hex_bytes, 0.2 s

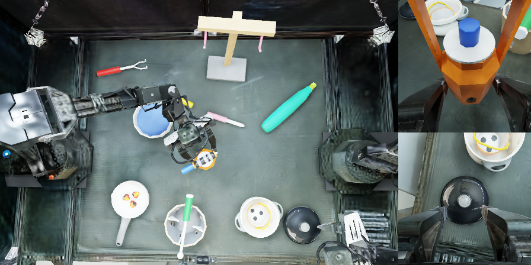R 313 709 -200, -40 91 -7, -16 0 99, 44. L -3 753 11, 43 49 -76, -88 2 -48, 56. Camera 843, -3 99 11, 100 3 0

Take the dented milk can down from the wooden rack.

8008008008008008004FC7B28078337D77FB812C6D
